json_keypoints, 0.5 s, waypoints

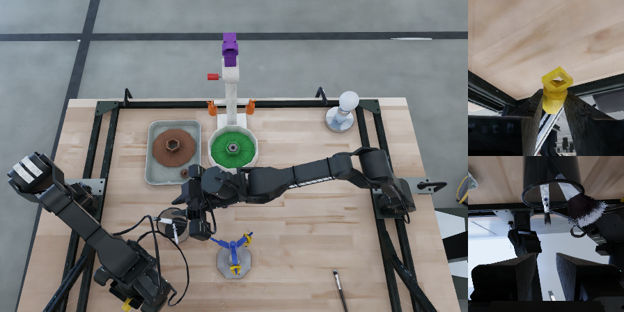R -53 160 182, -10 88 -46, -99 -7 7, 24. L -273 285 70, -43 22 -88, -49 -87 2, 21. Camera -294 4 1020, 42 1 -91, 0 -100 -1
{"right": {"points": [-41.2, 54.1, 237.3, -31.4, 161.4, 180.2, -74.7, 158.2, 183.2]}, "left": {"points": [-221.8, 258.1, 175.0, -283.3, 266.8, 70.2, -263.1, 303.0, 69.6]}}

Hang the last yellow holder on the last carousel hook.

{"right": {"points": [-41.2, 54.0, 237.1, -31.0, 161.3, 180.0, -75.0, 158.0, 183.0]}, "left": {"points": [-265.7, 200.9, 190.1, -311.0, 181.9, 80.1, -297.2, 195.0, 74.0]}}
